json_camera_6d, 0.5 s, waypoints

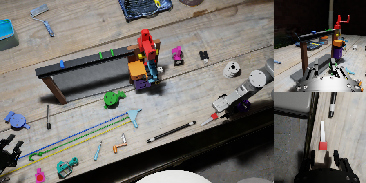R 343 79 1048, -32 52 80, -50 -80 32, 41. L -377 155 783, 55 -82 16, 83 52 -22, 27. Camera 1067, 0 -39 -92
{"right": {"position": [0.343, 0.079, 1.048], "rotation": [-0.806, 0.296, -0.513, -0.501, -0.803, 0.323], "gripper": 0.041}, "left": {"position": [-0.377, 0.155, 0.783], "rotation": [-0.098, -0.254, -0.962, 0.827, 0.517, -0.221], "gripper": 0.027}}

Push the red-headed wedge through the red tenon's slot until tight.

{"right": {"position": [0.341, 0.093, 1.080], "rotation": [-0.792, 0.264, -0.550, -0.495, -0.805, 0.327], "gripper": 0.041}, "left": {"position": [-0.377, 0.155, 0.783], "rotation": [-0.098, -0.254, -0.962, 0.827, 0.518, -0.221], "gripper": 0.027}}
